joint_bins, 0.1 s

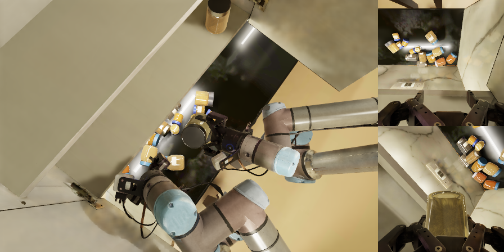R joints 129 -119 136 -168 -116 -30, 322 58 636, 90 15 -42, -41 66 -63, 80. L joints 71 -127 112 -103 -82 -15, 374 271 668, 51 -3 -86, 3 100 -1, 88. Camera 233 227 1420, 14 -20 -97, -81 -59 0

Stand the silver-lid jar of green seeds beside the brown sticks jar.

129 123 129 128 127 133 117 128 128 128 128 128 128 255
